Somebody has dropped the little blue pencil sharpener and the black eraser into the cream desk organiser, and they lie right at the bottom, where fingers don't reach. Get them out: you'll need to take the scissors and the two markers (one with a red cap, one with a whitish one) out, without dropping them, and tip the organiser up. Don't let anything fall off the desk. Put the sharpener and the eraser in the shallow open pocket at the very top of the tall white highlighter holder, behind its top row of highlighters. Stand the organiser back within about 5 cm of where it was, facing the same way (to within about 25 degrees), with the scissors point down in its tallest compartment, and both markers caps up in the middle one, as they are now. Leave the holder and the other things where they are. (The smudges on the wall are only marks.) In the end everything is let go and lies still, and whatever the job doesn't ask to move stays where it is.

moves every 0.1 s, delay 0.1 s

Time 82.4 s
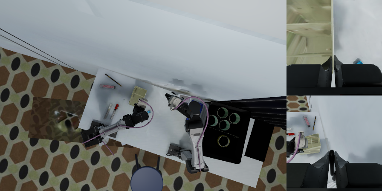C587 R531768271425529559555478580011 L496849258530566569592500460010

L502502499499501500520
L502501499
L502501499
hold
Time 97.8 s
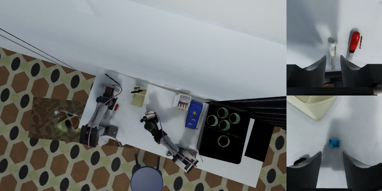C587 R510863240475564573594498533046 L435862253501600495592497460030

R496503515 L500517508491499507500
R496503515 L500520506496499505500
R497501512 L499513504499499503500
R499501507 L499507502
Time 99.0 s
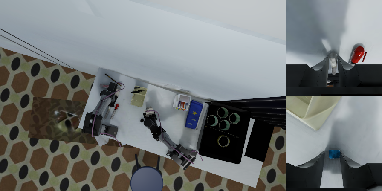C587 R509864244475563574595499533030 L436867255496599487592498461015

R501501500500500500493 L498505499498500502494
R501501500500500500493 L497505499498500503495
R501501500500500500493 L497505499499500503495
R501501500500500500493 L497505499498500502495
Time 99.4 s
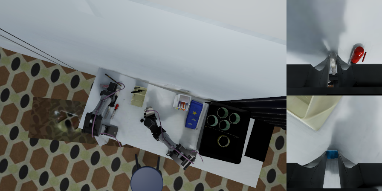C587 R509864245475563574594499533023 L436867255497599487592498461013

R501501499500500500495 L497505499498500503506
R501501499500500500495 L497505499
R502479499499501500506 L500485498501500502500
R504458499 L502465498503500501500
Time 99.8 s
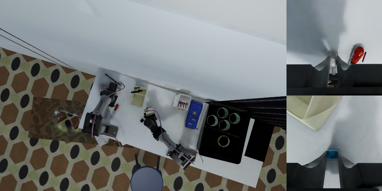C587 R509864244476564573594499533023 L436867255496599487592498461013

R511438499501504501500 L510455501512499498500
R511423505506506506500 L520453512523498494500
R516418506508508507500 L524456511526497493500
R523422505507511506500 L524459504524496493500
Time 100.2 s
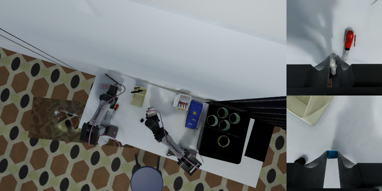C587 R515852242480568570595495531023 L439856254499600499591500459013

R528426504506512506500 L523461501523496493500
R529427504506513506500 L521462498522495493500
R529434504507513506500 L518468497519495494500
R528441505507513506500 L516472498518494495500
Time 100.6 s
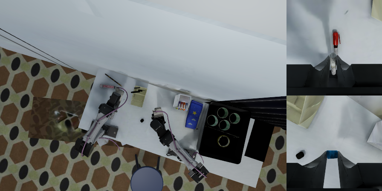C587 R526830242488567573598496520023 L449842254510595528591502458013

R528451503506512504500 L513477499516494496500
R531456503506512504500 L514477500516493496500
R534457503506512504500 L515477501517493495500
R536458503506512504500 L515477502517493495500
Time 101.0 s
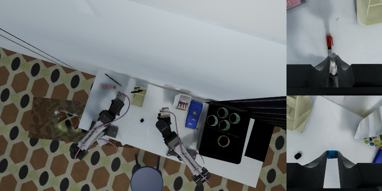C587 R536821242496567574599496509023 L455836252515589542591505459013

R536458503506512504500 L516477503518493494500
R537461502506512503500 L517477504518493494500
R537462501505511503500 L516477504518493494500
R537463500505510503500 L516477504518492494500
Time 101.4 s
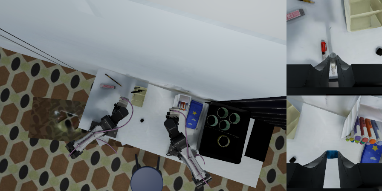C587 R549812243506566575600497495023 L462831251520580556591506459013

R537463500505510502500 L517476505519492493500
R535464498505509502500 L517475505520492493500
R522471498505505502500 L521472505522492492500
R509479497505501502500 L525470505525492491500
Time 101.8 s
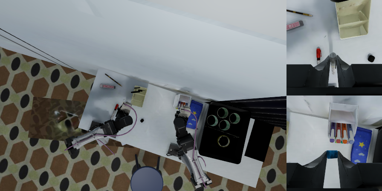C587 R561805245515565574598497483023 L470826249524568569592508461013

R501485496504499502500 L516475507519492493500
R500486495503499502500 L513474508519491492500
R500486496504499502500 L514473507519492492500
R500486496504499502500 L517474504518494492500
